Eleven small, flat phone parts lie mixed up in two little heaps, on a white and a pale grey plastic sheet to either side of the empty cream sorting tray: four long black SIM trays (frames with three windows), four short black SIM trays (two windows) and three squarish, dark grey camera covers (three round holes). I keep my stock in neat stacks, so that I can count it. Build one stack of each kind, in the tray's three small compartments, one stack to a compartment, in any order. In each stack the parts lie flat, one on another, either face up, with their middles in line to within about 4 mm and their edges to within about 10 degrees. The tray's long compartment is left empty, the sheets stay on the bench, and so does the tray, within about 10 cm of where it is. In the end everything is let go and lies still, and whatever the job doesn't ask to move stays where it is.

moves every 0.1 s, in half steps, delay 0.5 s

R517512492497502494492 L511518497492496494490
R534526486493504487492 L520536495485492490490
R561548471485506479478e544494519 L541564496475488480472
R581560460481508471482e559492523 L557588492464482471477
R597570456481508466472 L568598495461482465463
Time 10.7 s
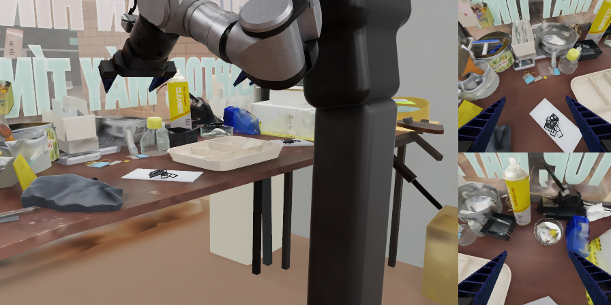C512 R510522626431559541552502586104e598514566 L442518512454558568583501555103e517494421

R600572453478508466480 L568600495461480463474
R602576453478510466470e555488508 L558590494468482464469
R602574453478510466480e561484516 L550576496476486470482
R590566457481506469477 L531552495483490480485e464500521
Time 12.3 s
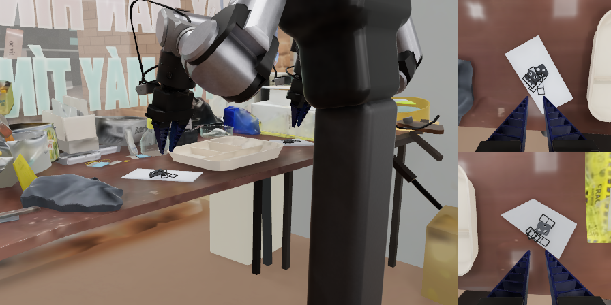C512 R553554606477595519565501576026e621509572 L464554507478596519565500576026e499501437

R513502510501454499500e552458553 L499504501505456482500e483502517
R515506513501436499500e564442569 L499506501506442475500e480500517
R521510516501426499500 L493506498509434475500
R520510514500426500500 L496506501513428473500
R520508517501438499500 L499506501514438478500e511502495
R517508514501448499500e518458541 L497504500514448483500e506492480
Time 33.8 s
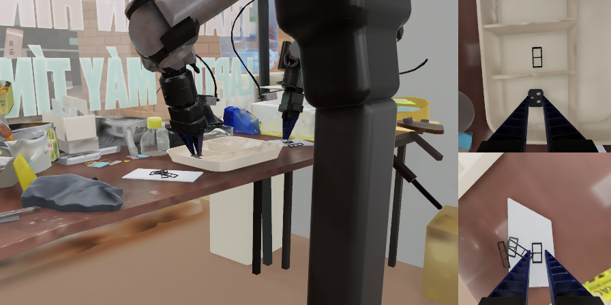C512 R547567618475594478477517596024e619475614 L479567554525593527572501431024e467486473

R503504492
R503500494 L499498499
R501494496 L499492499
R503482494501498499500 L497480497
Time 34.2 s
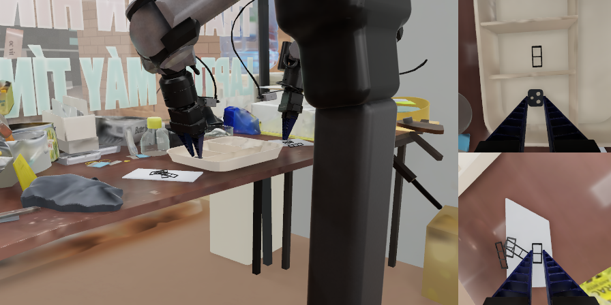C512 R546567619475594479477515596013e619475614 L479568554524593527572501431034e467486474

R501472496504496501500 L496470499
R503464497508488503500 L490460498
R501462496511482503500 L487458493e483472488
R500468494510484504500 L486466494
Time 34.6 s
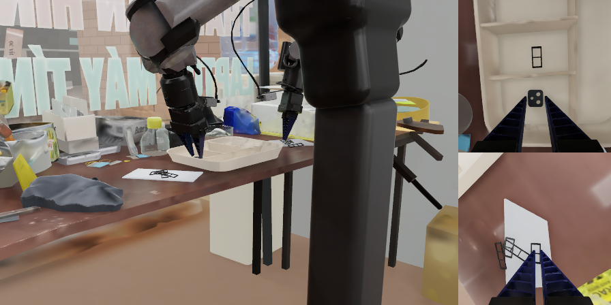C512 R546566617475594477477517596010e619474614 L479567554524593526572501431032e467485473

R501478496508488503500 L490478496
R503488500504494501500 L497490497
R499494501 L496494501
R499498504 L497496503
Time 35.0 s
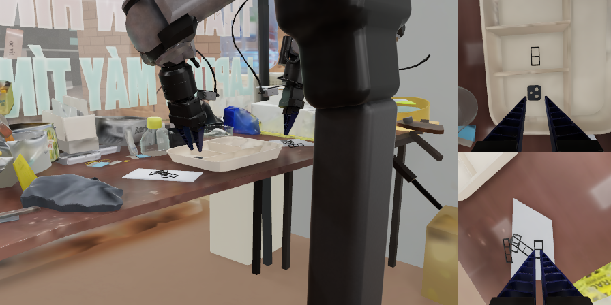C512 R547561616476595480470512594009e621472615 L478561552525593526572500431032e465483472

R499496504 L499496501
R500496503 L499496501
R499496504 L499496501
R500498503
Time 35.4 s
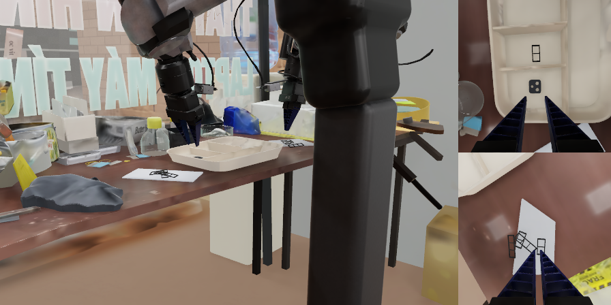C512 R547559615476595482465509593009e622469615 L477558552524593526572501431032e464480471

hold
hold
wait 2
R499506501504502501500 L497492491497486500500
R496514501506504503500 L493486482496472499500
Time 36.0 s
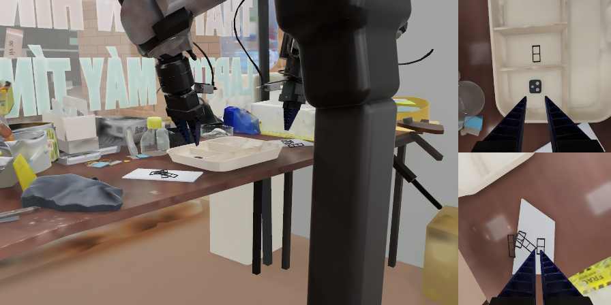C512 R547558616475595483465508593009e623470615 L477558552524593527574501432032e464480469

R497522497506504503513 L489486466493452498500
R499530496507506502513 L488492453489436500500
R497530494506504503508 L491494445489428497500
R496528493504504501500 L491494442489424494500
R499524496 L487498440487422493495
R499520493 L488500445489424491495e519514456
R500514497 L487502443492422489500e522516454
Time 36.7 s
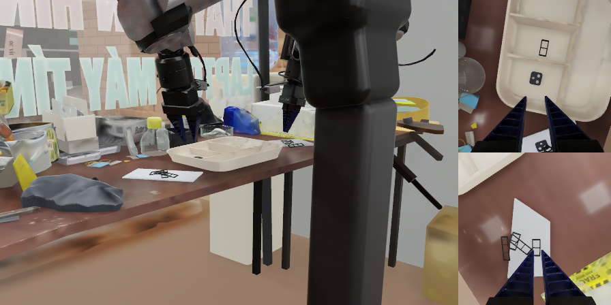C512 R547562617473596489468502595021e623471614 L474555546515595528592498460032e464479464

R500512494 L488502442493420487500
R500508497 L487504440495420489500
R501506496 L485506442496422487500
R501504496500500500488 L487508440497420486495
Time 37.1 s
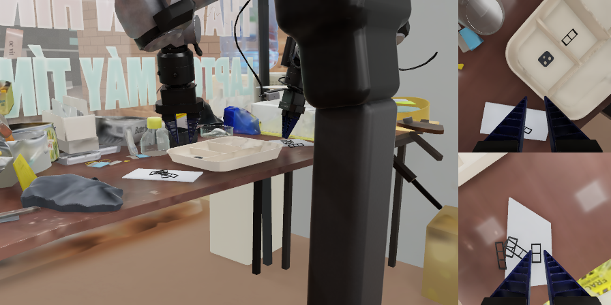C512 R546566617472596491470500595021e623474613 L471554534503597525598492518028e466478455

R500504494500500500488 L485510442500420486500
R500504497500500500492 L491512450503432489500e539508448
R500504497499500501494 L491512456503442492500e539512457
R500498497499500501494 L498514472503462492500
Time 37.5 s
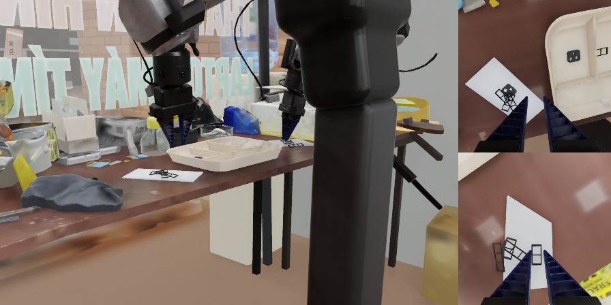C512 R546567617472596491470500595021e623474613 L468554523498598522570485570028e470480445

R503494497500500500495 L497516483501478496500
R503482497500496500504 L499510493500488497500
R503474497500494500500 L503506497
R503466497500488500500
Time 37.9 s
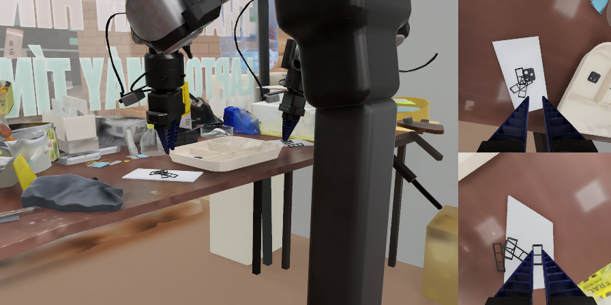C512 R546567617471595491470500595015e623474613 L465556512495598521522480595024e476480436

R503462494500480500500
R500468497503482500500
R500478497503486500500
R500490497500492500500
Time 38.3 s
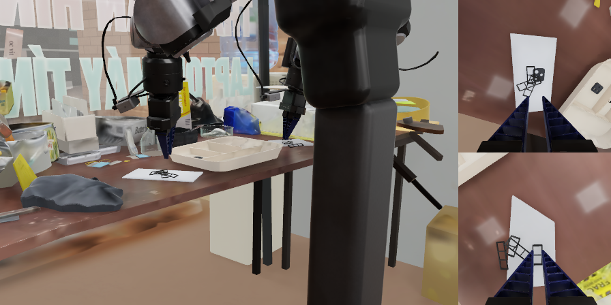C512 R547565616472595490468500595015e624472614 L464558511495598521515480597024e478481433

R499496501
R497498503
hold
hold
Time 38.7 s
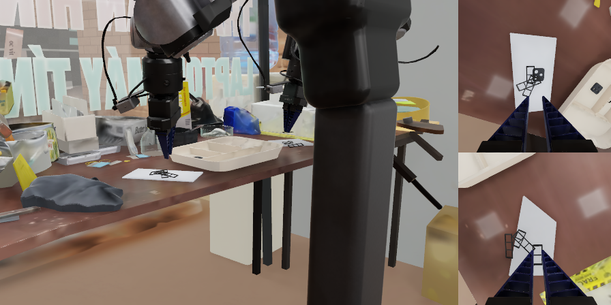C512 R547559614474596487457500590015e624469615 L464558511495598522515479597024e478481433

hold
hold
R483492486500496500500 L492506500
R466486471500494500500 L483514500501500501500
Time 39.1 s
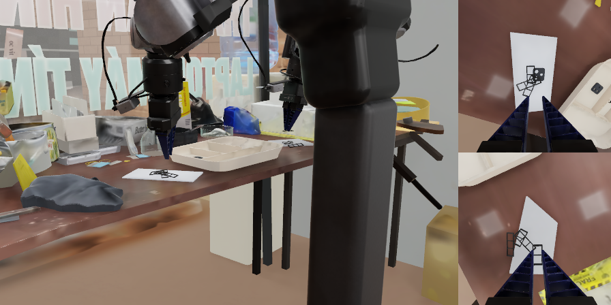C512 R547559615474596487456500590015e623469615 L464558511495598521515480597024e478481433

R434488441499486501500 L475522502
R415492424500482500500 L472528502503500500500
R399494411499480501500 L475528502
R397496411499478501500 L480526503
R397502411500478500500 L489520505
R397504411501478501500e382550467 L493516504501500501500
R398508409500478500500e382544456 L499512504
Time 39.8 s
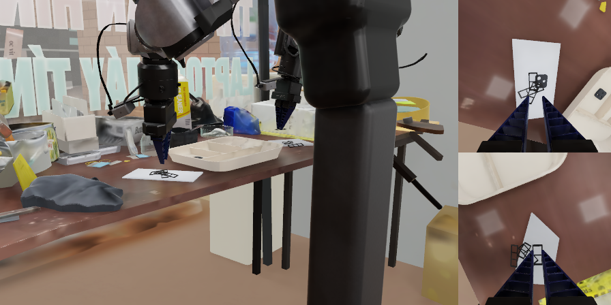C512 R536556605475596485449500586015e613474616 L460562511494597523515478597023e479482434

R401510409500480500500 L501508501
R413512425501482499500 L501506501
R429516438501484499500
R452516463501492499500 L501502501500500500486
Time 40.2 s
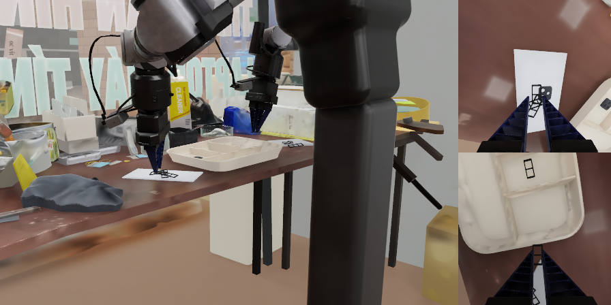C512 R515556587477596482437500577015e591484612 L457567511494597523514478597023e479484435

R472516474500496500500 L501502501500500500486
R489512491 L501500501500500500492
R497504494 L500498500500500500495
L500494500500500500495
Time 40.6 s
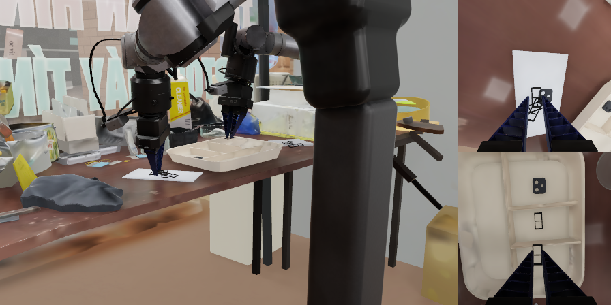C512 R495559570480596478427500568015e571489603 L457568511494597523514478597021e480485435

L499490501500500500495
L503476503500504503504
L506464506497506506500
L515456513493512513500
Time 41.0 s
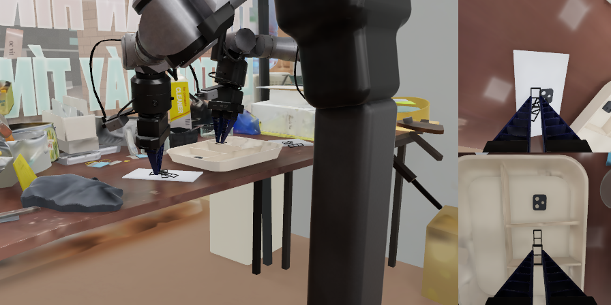C512 R493560568480596478426500567015e566490600 L457568511494597523514478597015e479485435

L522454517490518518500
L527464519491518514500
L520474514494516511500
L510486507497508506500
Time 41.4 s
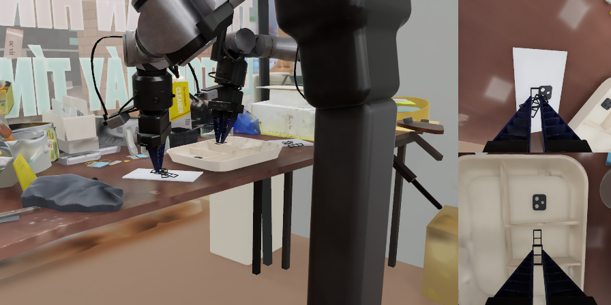C512 R493560568480596478426500567015e566490600 L459565511494597522515479597015e479484436

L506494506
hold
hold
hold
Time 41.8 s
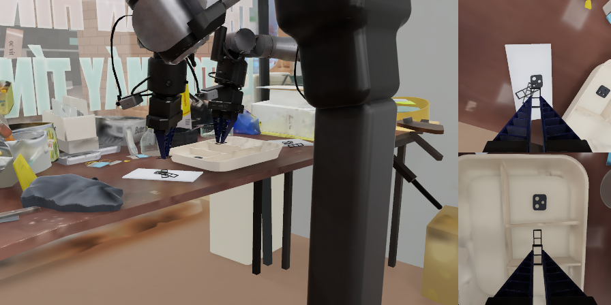C512 R493560568480596478426500567015e566490600 L462558514485598516528488595015e476483438

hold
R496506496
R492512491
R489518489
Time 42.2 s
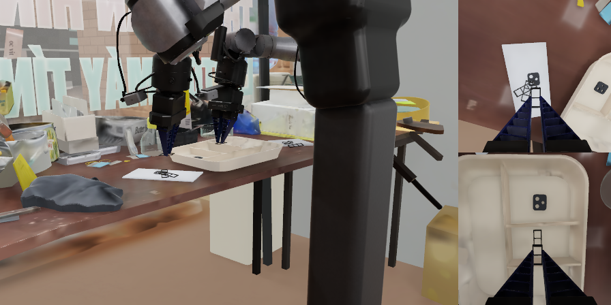C512 R493560568480596478426500567015e566490600 L463557514485598516529488595015e476483439

R487522487
R490524490
R493524493
R497518497
R500514497
R500510500
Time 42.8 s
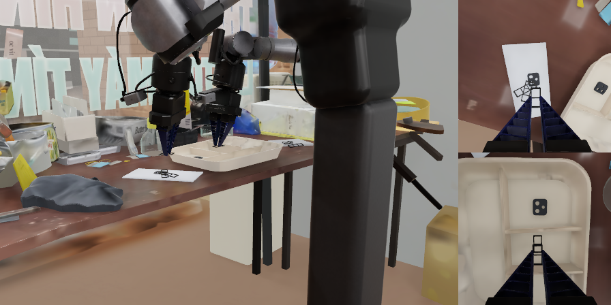C512 R490564565480596478426500567015e564491598 L463557514485598516529489595015e476483439

R503510500
R503508500
R503508500
R503504500499500499514
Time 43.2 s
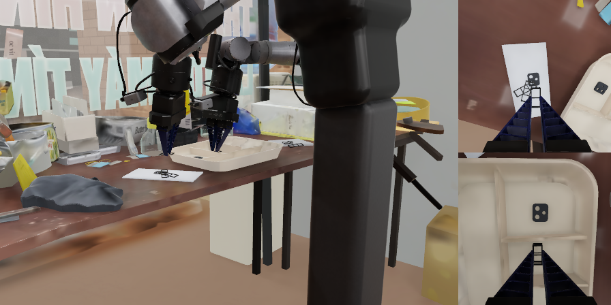C512 R489566564480596478426499567015e563491596 L463557514485598516529489595015e476483439

R504504501499500499508
R503502500
R501500501
R501496501
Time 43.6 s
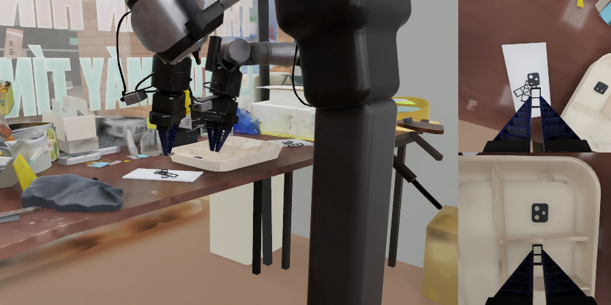C512 R489568564480596478426499567015e563492596 L463557514485598516529488595015e476483439

R501492501
R503480503
R501470507
R504462513
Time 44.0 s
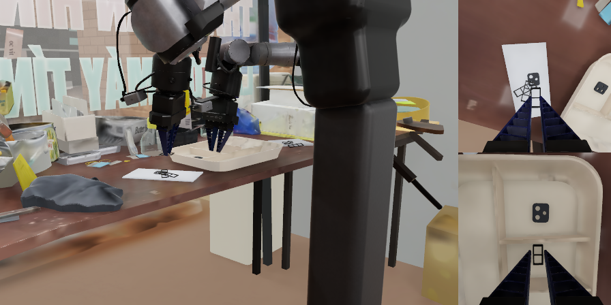C512 R489568564480596478425500567023e563492596 L463557514485598516529489595015e476483439

R507460516
R507468516
R504476513
R503488509
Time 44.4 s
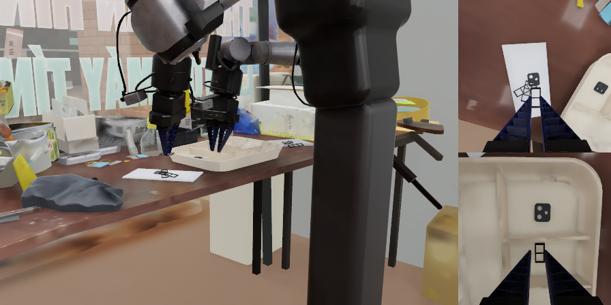C512 R490565564481596478426501567023e563491597 L463557514485598516529489595015e476483439

R500494506
hold
hold
hold
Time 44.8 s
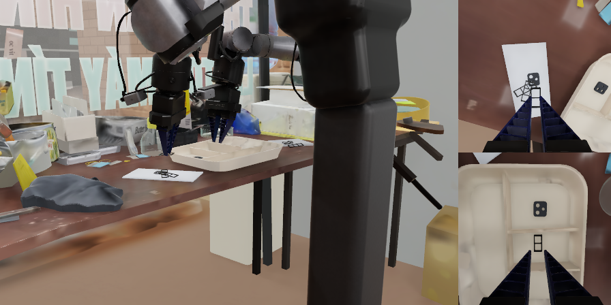C512 R492559566481596478425500567023e564489599 L463557514485598516529489595015e476483439

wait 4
R517492509500506500500 L505494511500514503500
R534486520500512500500 L511488523500526503500
R563488536500524500500 L522486543500546503500
R584488546500532500500 L530488557499562504500
R600492554500534500500 L534492567500572506500
R601494555500536500500 L536496568501574504500
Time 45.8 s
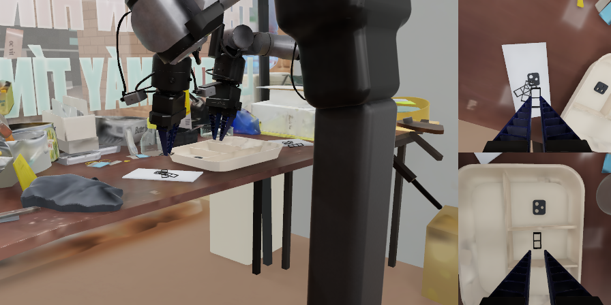C512 R494557568480596479428500569023e569489602 L464556516485597517535489593015e474483442

R604496555500538500500 L536498568501574504500
R604498555500538500500 L534500570501574504500
R604500555499538501500e626486498 L536500571503574506500e491512565
R602502557499538501500e625478488 L534502570504574504500e495512566
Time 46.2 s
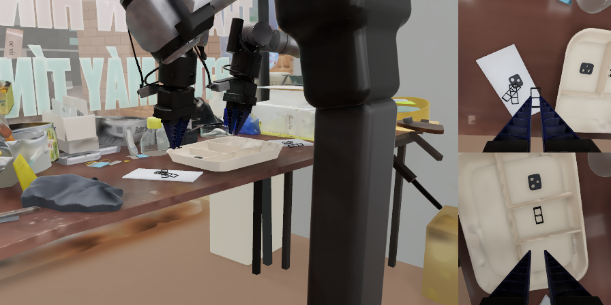C512 R510554578475596484446500584023e586489608 L470554527491597522573491567015e471483450

R605504557500540500500 L536504568503574503500
R604506558500540500500 L532506570503572503500
R590510547500532500500 L534508570506572503500
R577512539499528499500 L533510568506572503500
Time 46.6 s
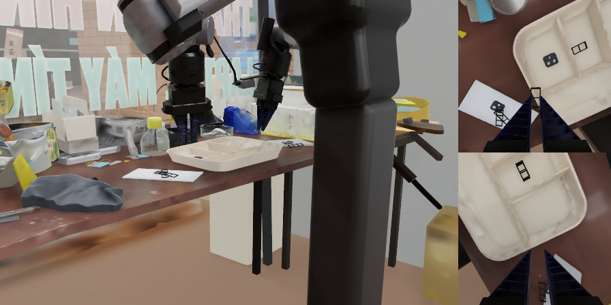C512 R529554589472596491468500595023e607485610 L477554540500597526597493525015e468484461

R552512525499518499500 L527512557504562501500
R534514517500512500500 L521512550503550500500
R515510507 L514514531500534500500
R508504503 L510512521501520501500
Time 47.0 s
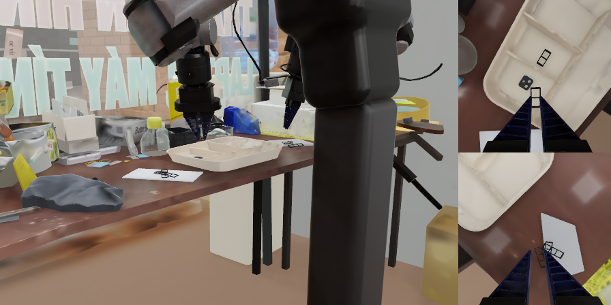C512 R549555601470595499495500600023e628478608 L485555554513596525595495470015e467485475

L503510509501508501500
L500504503
hold
hold
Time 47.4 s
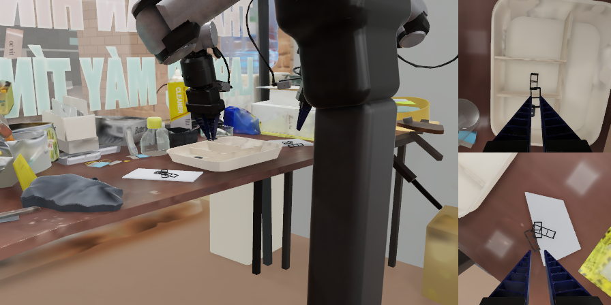C512 R556557605470595501504500600023e636473606 L490557564521596520577497436015e468484486

hold
hold
hold
R490508501 L501508501
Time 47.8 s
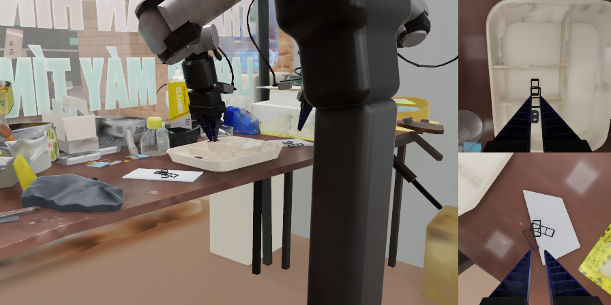C512 R556557605470595501505500600023e636474605 L490558565521596520575498433015e469485489

R482516501 L503514503
R470524498 L507520502497500500500
R466528500 L507526502
R469530500 L507526502
R475528500 L506526500499500501500
R484524498 L504522499
R490518498 L504516499
R496514499 L501512499
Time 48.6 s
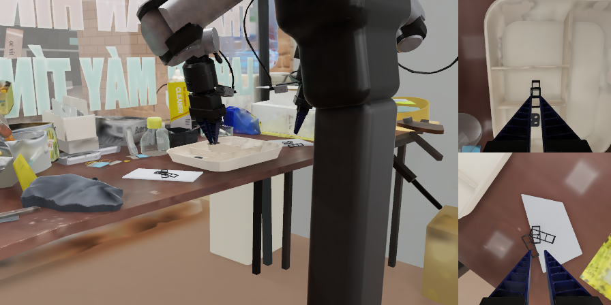C512 R551562606470595502505500600023e632479605 L491562566521596520575497433015e470486490

R497510497 L501510499
R497506497 L501508499
R497504497 L503506497
R497502497500500500486 L504504499500500500514
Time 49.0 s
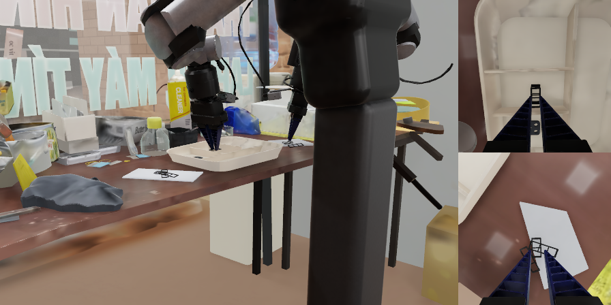C512 R548566606470595502505500600023e629483604 L491566566520596519575498433015e471487491

R499502496500500500486 L503502500500500500508
R499502496499498499491 L503500500
R499502496499498499495 L504498499
R499498496500500500495 L504494499
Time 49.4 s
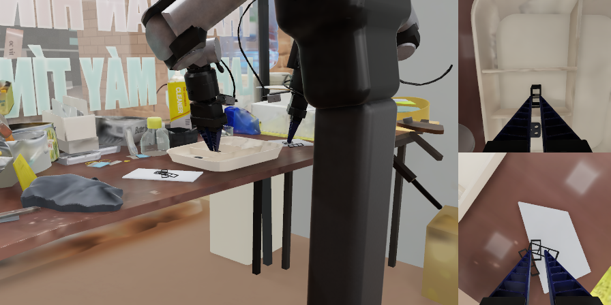C512 R548567606470595502505500600023e629483604 L491567566520596519575498433015e471487491

R500492497500500500495 L501492499
R500480494499496499504 L497482497
R501470496500494500500 L494472497
R497460497501486501500 L492464497
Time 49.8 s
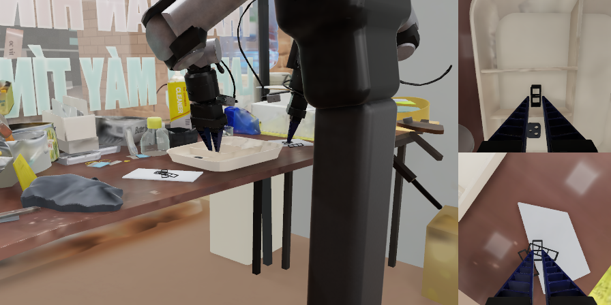C512 R548567606470595502505500600015e628484604 L491567566520596519575498433023e471487490

R500458489501480501500 L487462493
R497466491503482500500 L486470494
R499476493503486500500 L489476497
R499488499500492500500 L494486497
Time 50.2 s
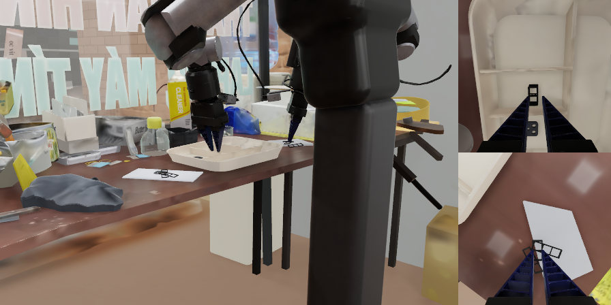C512 R548564604470596500503501600015e628482605 L492564565520596519574497433023e471487490

R499494501 L497492500
R497496506 L499496501
R498496507
R500498506
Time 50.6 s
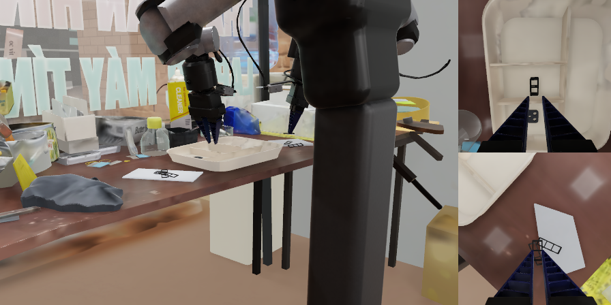C512 R548558602471596497491500600015e629479607 L490559563520596519574497433023e469484488

R500498506
hold
hold
hold
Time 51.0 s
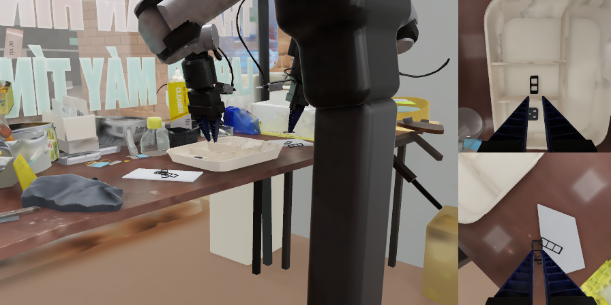C512 R548557601471596496490501599015e629478608 L490558563520596519574498433023e468484488

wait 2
R482492490501494501500 L492492483501492499500
R465484478501486501500 L485484464501484499500
R433486454500474500500 L471486433501472496500
R412490441500468500500 L466488413503462494500
R395492432501462501500 L456494398504454496500
R395496432501460501500 L459496395507454496500
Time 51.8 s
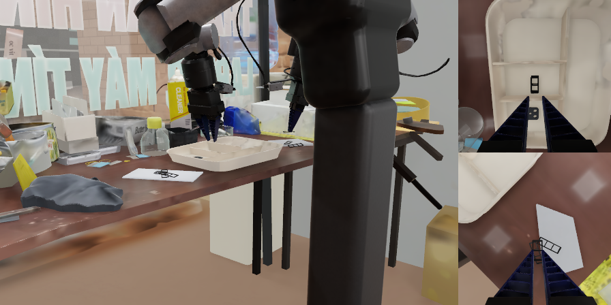C512 R547557602471596497489500599015e626479608 L489557563520596520576498435023e467483484

R392502429500460500500 L456500392507454496500
R395504432501462499500 L456502392506452497500e532466369
R395506432503462500500 L456506392506452497500e541460379
R395510432501460501500 L458510390506452497500
